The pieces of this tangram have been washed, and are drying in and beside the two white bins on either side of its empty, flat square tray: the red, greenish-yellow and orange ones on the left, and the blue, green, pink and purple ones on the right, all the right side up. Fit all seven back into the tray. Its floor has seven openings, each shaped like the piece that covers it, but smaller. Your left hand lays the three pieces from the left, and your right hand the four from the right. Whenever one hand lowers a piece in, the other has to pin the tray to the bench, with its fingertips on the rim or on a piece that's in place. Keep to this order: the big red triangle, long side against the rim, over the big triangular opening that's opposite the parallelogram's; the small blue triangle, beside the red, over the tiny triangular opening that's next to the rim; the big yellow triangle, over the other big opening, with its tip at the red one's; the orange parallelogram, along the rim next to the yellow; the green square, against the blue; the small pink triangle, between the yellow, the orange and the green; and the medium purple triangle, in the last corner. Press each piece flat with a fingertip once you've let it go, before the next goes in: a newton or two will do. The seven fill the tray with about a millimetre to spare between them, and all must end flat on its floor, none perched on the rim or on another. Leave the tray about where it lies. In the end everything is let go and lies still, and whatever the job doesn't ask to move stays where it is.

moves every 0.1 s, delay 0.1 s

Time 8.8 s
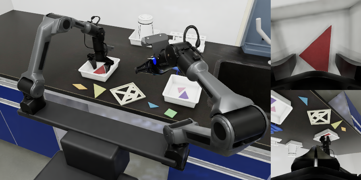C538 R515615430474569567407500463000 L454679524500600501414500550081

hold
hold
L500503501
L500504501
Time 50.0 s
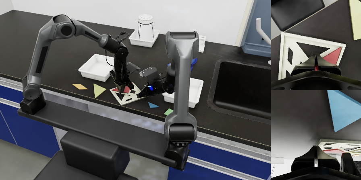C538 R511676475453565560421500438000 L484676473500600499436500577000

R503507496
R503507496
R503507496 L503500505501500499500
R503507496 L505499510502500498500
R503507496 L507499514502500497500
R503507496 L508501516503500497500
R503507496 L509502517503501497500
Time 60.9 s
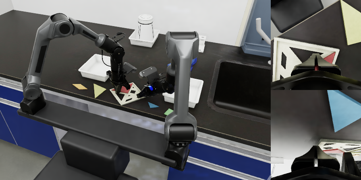C538 R511676475453565560421500438000 L480677474500600498436501577000

R503507496 L503495499
R503507496 L503495499
R503507496 L503495499
R503507496 L503496499
R503507496 L502497499
R503507496
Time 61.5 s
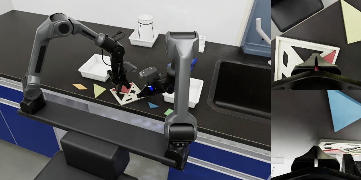C538 R511676475453565560421500438000 L481676474500600499437501577000

R503507496
R503507496
R503507496
R502500500498500499500
R500494503499500499500
R500490503
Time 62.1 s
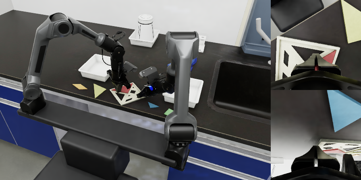C538 R511676475453565560421500438000 L481676474501600499437501578000

R500486502
R500486502
R498487504
R496486506504499501500
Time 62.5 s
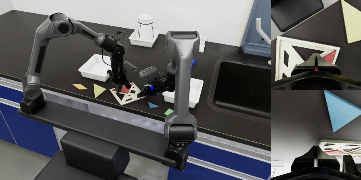C538 R512676474455569557421499439000 L481676474501600499437501578000

R496486506504499501500
R496487506504499501500
R496486506504499501500
R496488506504499501500
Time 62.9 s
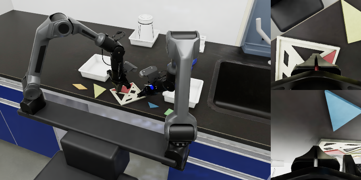C538 R512676474455568558421499439000 L481676474501600499437501577000

R496491505503499501500
R497494504
R498496503
R498497502
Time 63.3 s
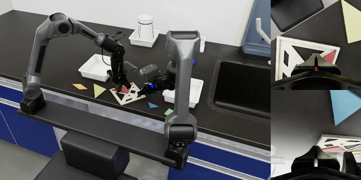C538 R512674475455567559421500439000 L481676474501600499437501577000

R498498501
R498498501
hold
hold
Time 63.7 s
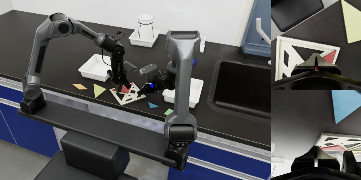C538 R512673475455567559421500439000 L481676474501600499437501577000

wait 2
R502497497500501497540 L499499500499497499500
R503493493501502494540 L499498500498494498500
R507489486501502487536 L498496499496489496500
R512489479501503482516 L497495500494484495500
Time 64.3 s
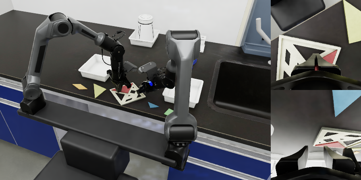C538 R511670475456566561421504438038 L481675473502600498434503575000

R515491475499502478505 L496495501492480494500
R516494472498502476500 L497494502492478493500
R517500471494500475500 L497494501492478493500
R517505470491499475500 L497494501491477493500
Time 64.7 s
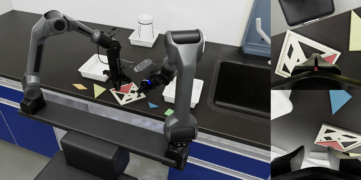C538 R513663470471572564425524439048 L480672473509599491421513560000

R517511470487498476500 L497495501491477493500
R517515469485497477500 L497495501491477493500
R517519471481497479500 L498496501491477494500
R517520473479496480500 L498497501490477494500
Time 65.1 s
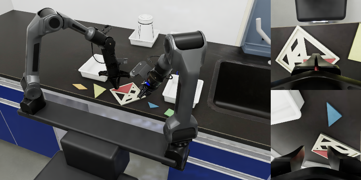C538 R515663463485580558433534434048 L479670472517597486411522541000

R513522475475496484500 L498498502490476495500
R512525474473496486500 L498499502490476495500
R511529473471497489500 L498499502490476495500
R510530472469497491500 L498499501489476496500
